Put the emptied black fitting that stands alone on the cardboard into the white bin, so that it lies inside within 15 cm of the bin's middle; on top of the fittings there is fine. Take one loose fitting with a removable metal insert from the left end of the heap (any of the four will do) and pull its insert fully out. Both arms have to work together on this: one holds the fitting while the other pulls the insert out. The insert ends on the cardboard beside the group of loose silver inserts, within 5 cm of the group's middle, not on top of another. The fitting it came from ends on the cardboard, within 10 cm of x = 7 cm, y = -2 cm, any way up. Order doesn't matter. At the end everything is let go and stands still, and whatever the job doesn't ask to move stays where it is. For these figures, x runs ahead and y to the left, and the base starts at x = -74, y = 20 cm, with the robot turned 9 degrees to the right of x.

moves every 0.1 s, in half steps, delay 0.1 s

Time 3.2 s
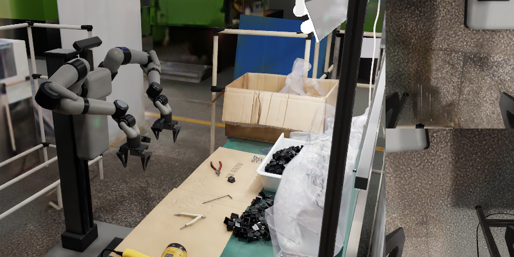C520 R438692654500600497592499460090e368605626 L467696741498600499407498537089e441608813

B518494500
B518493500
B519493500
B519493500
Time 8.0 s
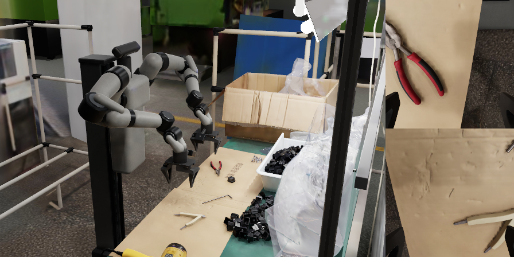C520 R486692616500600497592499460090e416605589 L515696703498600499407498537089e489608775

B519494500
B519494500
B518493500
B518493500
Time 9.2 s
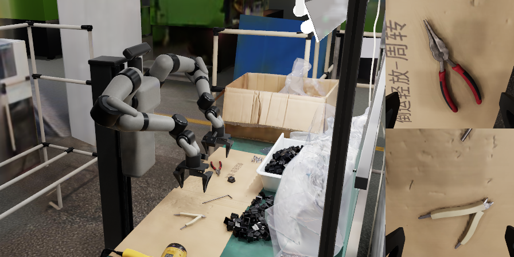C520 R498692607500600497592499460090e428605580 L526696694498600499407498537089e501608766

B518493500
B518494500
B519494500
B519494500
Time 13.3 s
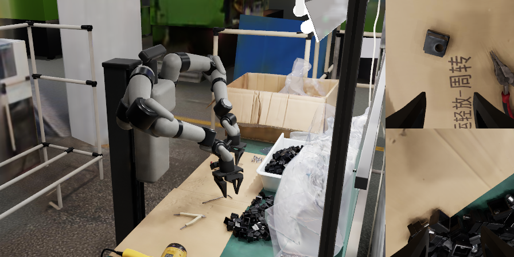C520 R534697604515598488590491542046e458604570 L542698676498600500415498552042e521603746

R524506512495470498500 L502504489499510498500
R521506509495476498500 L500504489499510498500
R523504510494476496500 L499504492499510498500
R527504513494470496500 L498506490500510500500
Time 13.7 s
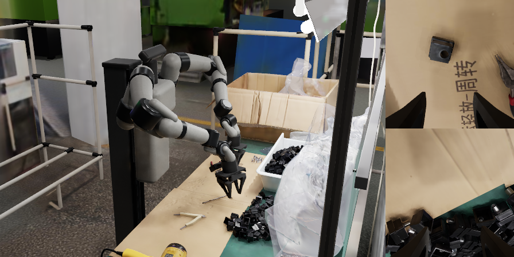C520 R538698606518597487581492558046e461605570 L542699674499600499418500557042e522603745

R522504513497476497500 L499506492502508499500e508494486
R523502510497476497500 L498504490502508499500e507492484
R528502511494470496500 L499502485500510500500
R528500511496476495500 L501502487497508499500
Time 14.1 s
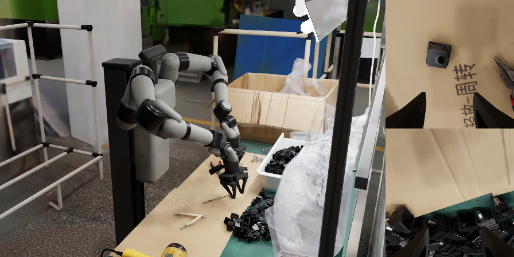C520 R540700608521597488571493570046e464606571 L541700673499600501421498561042e523602743

R528498513496476495500 L501504491499508498500
R528500511496474495500 L501504491499508498500
R528500511496476495500 L500504489500508500500
R526500511496478495500 L502504489499508498500
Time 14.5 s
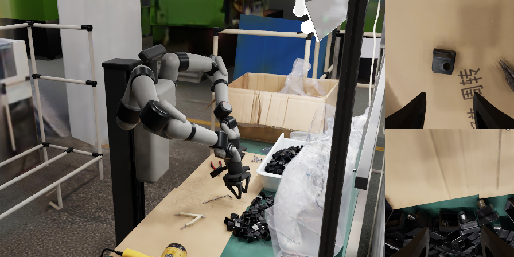C520 R545701610525596490555494583046e468607572 L541700671499600500424499565042e523602742

R523498510496478495500 L501504491500508500500
R523498510497480497500 L497504493500508500500
R522498507497482497500 L500504496502506499500
R517496506497488497500 L499502496
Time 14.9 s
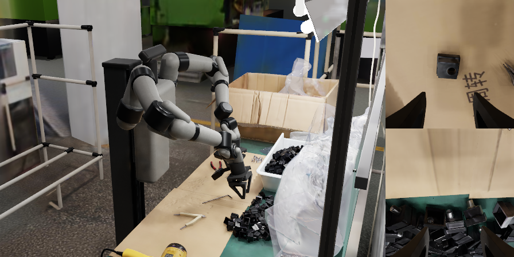C520 R549702612528596491542496591046e471607574 L542701669499600500427500568042e524603741

R513498506499490496500 L499502496500506500500
R515498505497488497500 L499502496
R515498505497488499500 L501504497
R516498507499488498500 L501504497502504499500
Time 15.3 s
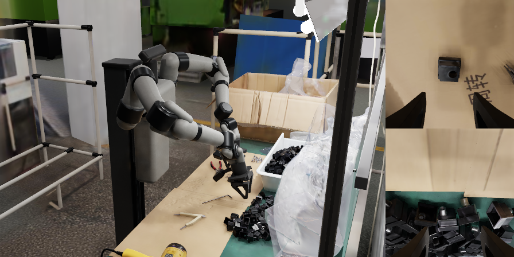C520 R550702613529595492535497594046e473608575 L541701668499600499428500570042e524603740

R517496506499488496500 L499502496
R516498502497488497500 L497502497
R515496505499488496500 L499502498500504500500
R515496505499490496500 L499502498
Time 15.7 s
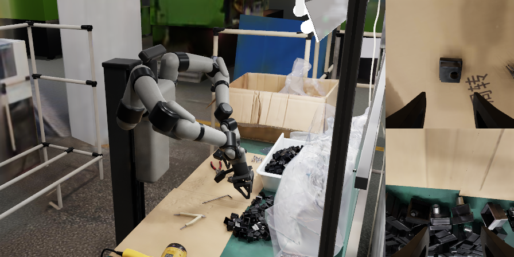C520 R552703614531595493528498596046e475608575 L541701668500600500429500571042e525603740

R515496505497490497500 L499504498
R515498505497488499500 L499502498502504499500
R516496507499488498500
R517496504499488496500 L499502498
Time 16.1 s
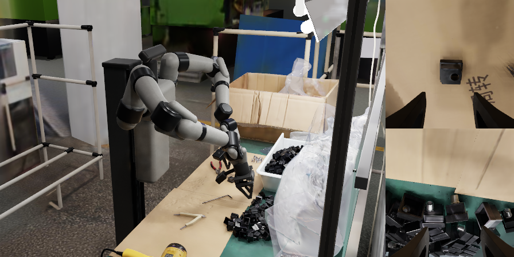C520 R554703615532595494521499598046e476609576 L541701667500600500431500572042e525603739

R512496504499492496500
R508496503
R507496502
R506496500
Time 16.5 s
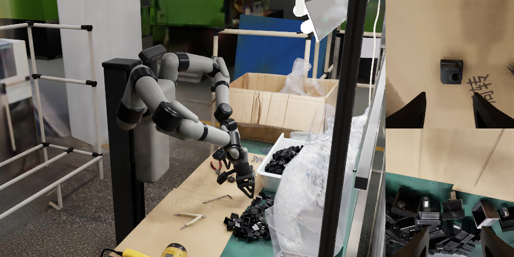C520 R555703615533594495517500599046e477609577 L541701667500600500431500572042e525603739

R506496500
R506496500
R504496500
hold
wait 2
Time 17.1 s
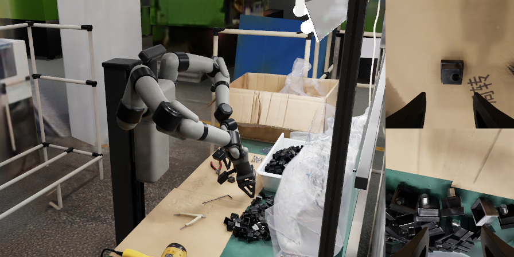C520 R556702616534594495516499599046e477609577 L541702667500600500431500572042e525603739

hold
R500502500500496500489 L500504500
R500504500500494500489 L500508500500502500500
R499506498500494500494 L498512501
R500506500501494502500 L496512501
R498506501 L498508501
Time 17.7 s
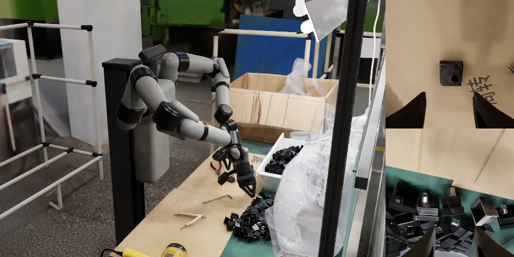C520 R556703615534594496513499599034e477609577 L541703668500600501432499573042e526604739

R500506500500494500500 L499508498498502501500
R498508501500492500500 L501510497
R497510499500492500500 L499512498
R497510499501490502500 L499512498497502499500
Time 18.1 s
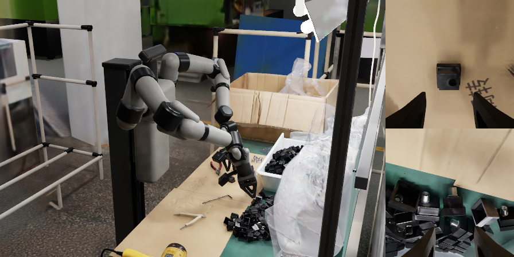C520 R557703615535594497509500600034e478609577 L541704668499600501432499574042e526605739

R496508500501492502500 L499508498
R496506500 L501504497
R497504503 L503502497
R496506501 L503502497
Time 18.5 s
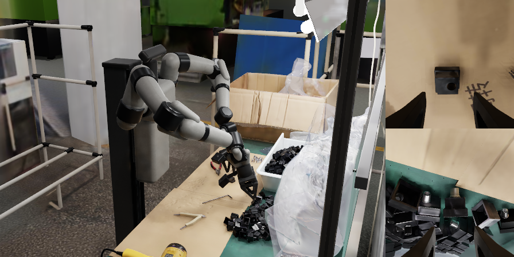C520 R557704615535594499505500600034e478609577 L541706668499600501433499574042e526605739

R494506502 L503500497
R496504501 L503500497
R496504501
R496504501
hold
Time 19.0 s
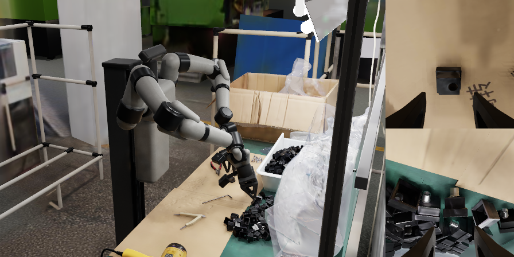C520 R557704615535594499505500600034e478609577 L541706668499600500433499574042e526605739

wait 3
R500506500 L500504500
R502508499 L500506500
R501508502 L500506500
R503510501 L499506498
R503510501 L501508497
R503510501 L501510497
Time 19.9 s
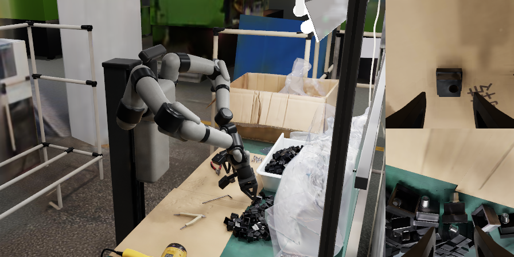C520 R557705615534594499504500600034e479610578 L541707668500600500433500574042e526606738

R503510501 L499510498
R505510502 L499510496
R504512500 L499510498
R504508500 L499508498
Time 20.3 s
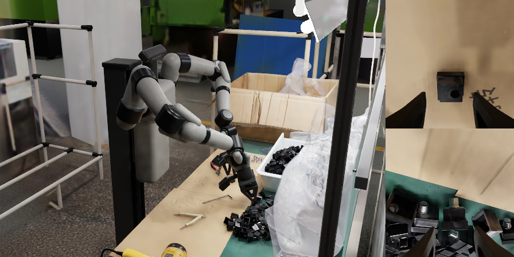C520 R557707615534594499504500600034e479612578 L541709668500600500433500574042e527607738

R504508500 L499506498
R505508502 L499508498502498499500
R505510502 L500510500
R505510502 L500510500
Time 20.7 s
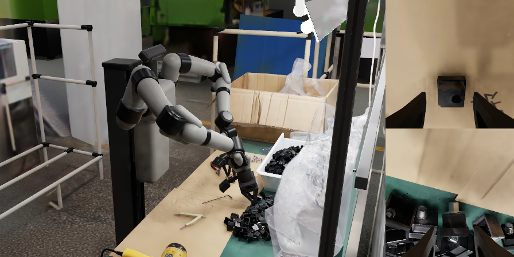C520 R558709615534594499504500600034e480613578 L541710667499600500433500574042e527608737

R504510500 L501510502
R503504501 L501506502
hold
hold
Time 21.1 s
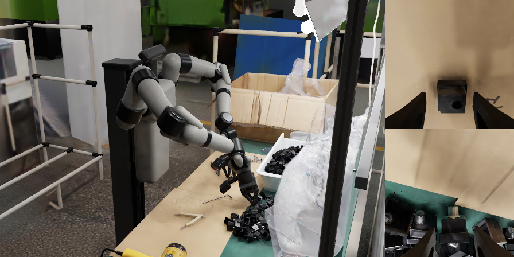C520 R558710615534594499504500600034e481614579 L541712667499600500433499574042e528609737

hold
hold
hold
hold
R501502502500502500466 L500500500500500500460
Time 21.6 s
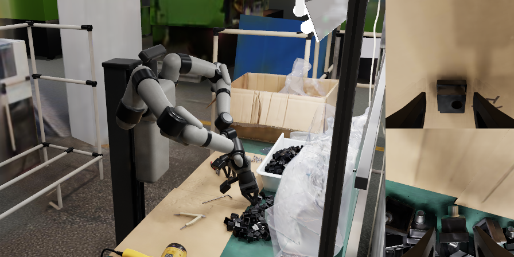C520 R558710615534594499504500600034e481614579 L541712667500600500433499574042e528610737

R501502502500502500466 L500500500500500500460
R500500500498500501478 L500500500500500500474
R499500498498500501478 L500500500500500500480
R499500498498500501478 L500500500500500500480
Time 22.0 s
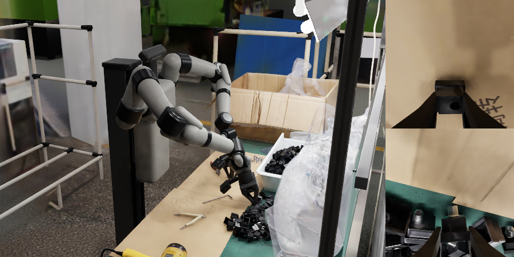C520 R559710615535594499505500600024e481614579 L541712667500600500433499574022e528610737

L500500500500500500480
R499488498 L500496500
R497476499 L501492502
R496470500 L501490502
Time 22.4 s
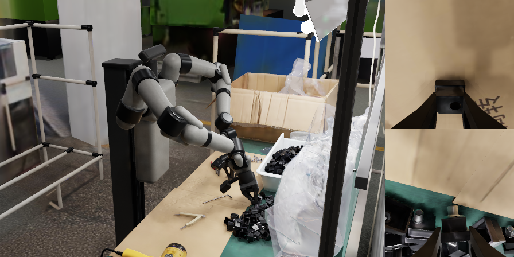C520 R558710616534594498505500600024e481613579 L541712667500600500433499574022e528609737

R500464500 L500488500
R499472498 L500490500
R495468504508508503490 L503472503
R490460508514516509490 L506452504
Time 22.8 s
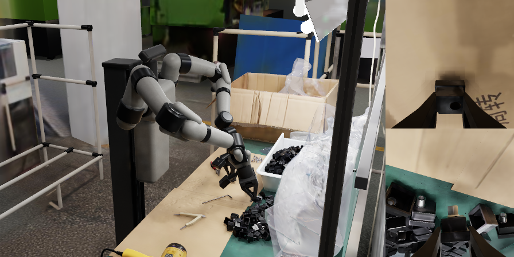C520 R557705616533594499506499600024e480610578 L542710667501600500433500574022e527608737

R496466506514516508490 L511452502499500498490
R502478506510514505490 L515462501
R497490508511512506490 L510472503
R498490507513512506490 L511470500498500501490
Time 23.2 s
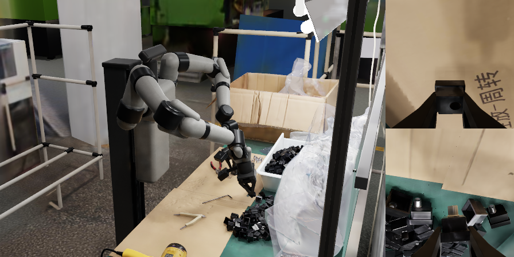C520 R555701618527596504516491598024e478608577 L544702667503600500433502574022e525603739

R503492503508508503490 L506480500
R499496498506510504490 L507482502497500499490
R497494503511512506490 L511480502
R498492507513514506490 L517474500499502496490
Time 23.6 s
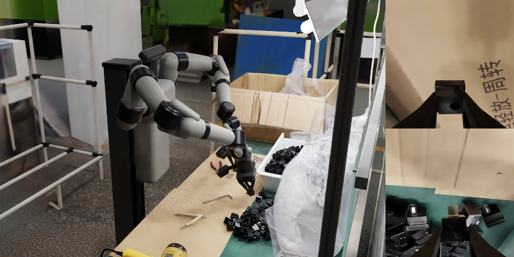C520 R554700619523597509523485596024e478608577 L546699668504600499433504574022e524601740

R499494503511514506490 L520474501
R501496502508510503490 L514482503499500498490
R501494502508510503490 L515480501497500499490
R500492504510512505490 L518478502497502497490
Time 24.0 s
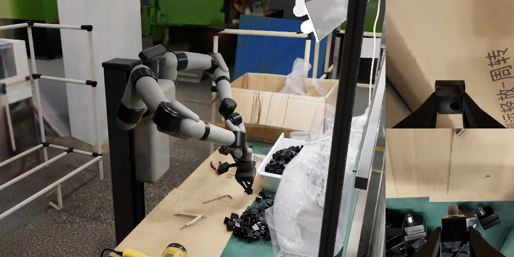C520 R553700621519597514531480593024e477609577 L550695667506600498433506574022e523599741

R500492504511514506490 L520474501
R501494502511514506490 L520474503499500496490
R502494499508510503490 L516480502
R502494499508510503490 L514482503499500498490
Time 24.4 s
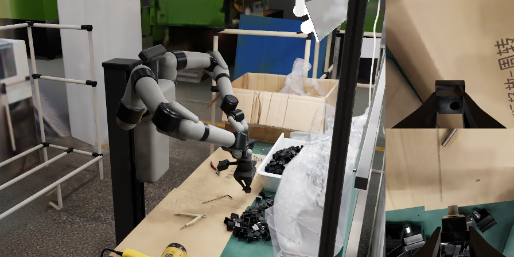C520 R551699623516597520539475589024e477609576 L554691667510599496434509575022e522597742

R501494502508514505490 L516480502499502498490
R500494504511514506490 L523474504499500496490
R499492503511514506490 L523474504499500496490
R500494500508510503490 L514482503
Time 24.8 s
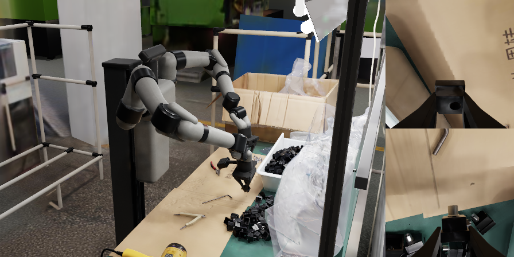C520 R550699624513596525547472583024e476610576 L557687667512599495435512575022e521595743

R502494499508510503490 L514482503499502498490
R500492504511514506490 L518478502497502497490
R500492504511514506490 L523474504
R501494502511514506490 L525476503499500496490
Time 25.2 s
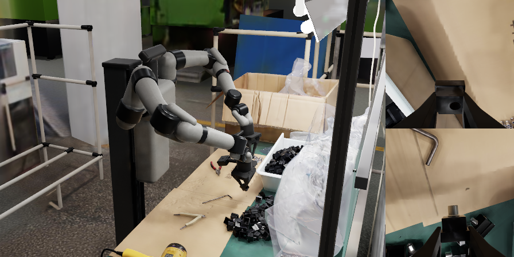C520 R549698625510595531555469578024e475610575 L561684667515599493436515575022e520594744

R503494501508510503490 L514484503
R501494502508510503490 L514484503499500498490
R499492503511514506490 L519482504499500498490
R500492504511516506490 L526478505499500496490
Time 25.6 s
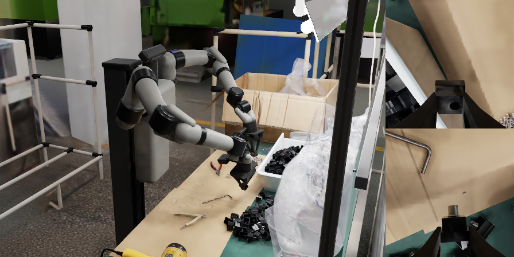C520 R548697626508593536562467571024e474611574 L564681667517598492436517575022e519593744

R500494504511514506490 L525480503499502496490
R500494504508508503490 L514486503
R500494504508508503490 L514488503497500499490
R500492504511512506490 L520486503497500497490
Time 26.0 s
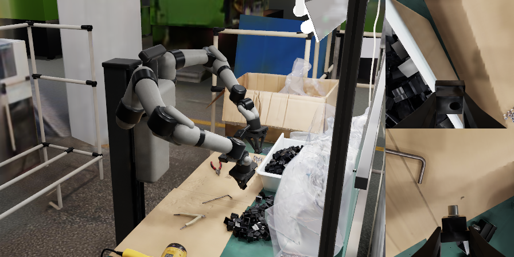C520 R548697627507591541568466565024e473612574 L568678668519598491437519575022e519592744

R497490508512514508490 L529482504498500494490
R498492505511514506490 L527484503
R498492505511514506490 L528486500499502496490
R497494508513516506490 L528488500496502495490
